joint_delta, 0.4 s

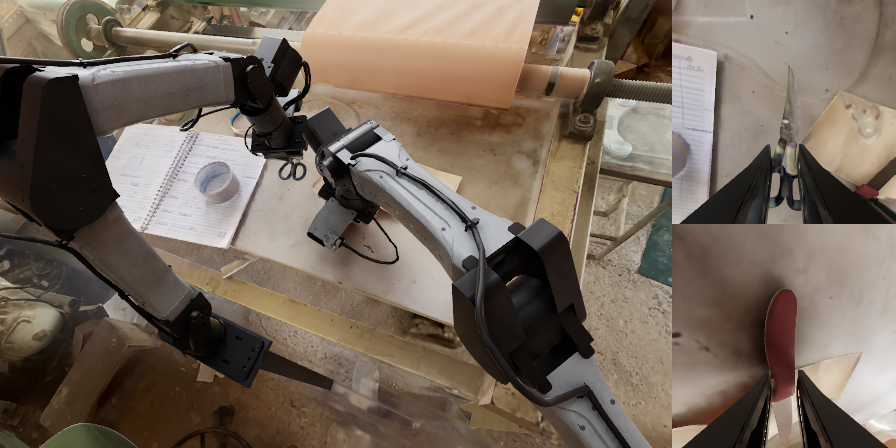R joints 57 156 147 -61 -1 -113, 316 183 24, 16 29 -94, 13 94 31, 25. L joints -3 102 71 -45 -8 -22, 373 325 79, 25 13 -96, 36 -93 -4, 26. Camera 30 -38 571, 38 36 -85, 41 -89 -20

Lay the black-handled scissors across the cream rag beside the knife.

R500493485508500500511 L500500500500500500494
